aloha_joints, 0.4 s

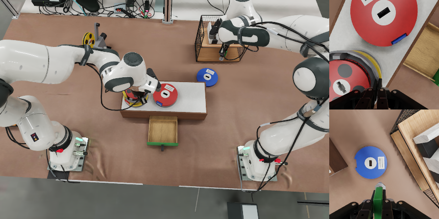R joints 17 5 5 -120 -3 124 -38, 508 -321 217, 0 -6 -100, 89 -45 3, 14. L joints -54 -7 -10 -143 1 136 -4, 211 125 174, 1 0 -100, -87 -50 -1, 4. Camera -248 -16 1116, 40 1 -92, 5 -100 1
[-0.938, -0.120, -0.179, -2.491, 0.010, 2.366, -0.070, 0.05, 0.291, 0.086, 0.084, -2.103, -0.058, 2.172, -0.671, 0.15]

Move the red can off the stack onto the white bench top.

[-0.948, 0.016, -0.227, -2.272, 0.031, 2.277, -0.027, 0.00, 0.207, 0.026, 0.021, -2.149, 0.020, 2.177, -0.824, 0.00]
